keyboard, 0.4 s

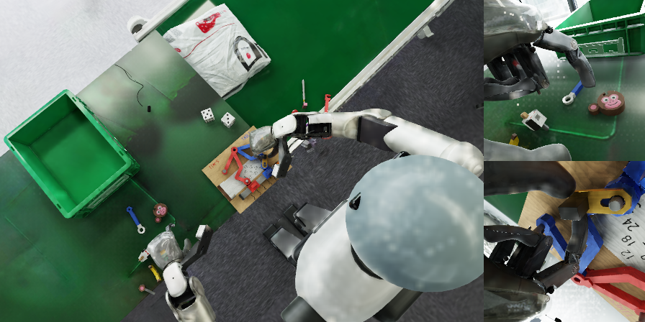R 82 1189 235, 7 99 -14, -98 4 -17, 16, tips 90 104 104, 39 133 131, 15 103 70, -4 109 76, -20 105 68. L -213 1089 -50, 1 97 24, 66 18 -73, 56, tips 98 -97 96, 41 -161 135, 15 -102 70, -3 -112 70, -17 -107 70. Camera 1236, -1 98 18, 100 1 0

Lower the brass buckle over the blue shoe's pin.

R> a1 r30 w2 z7 index 0 2 1 L> z4
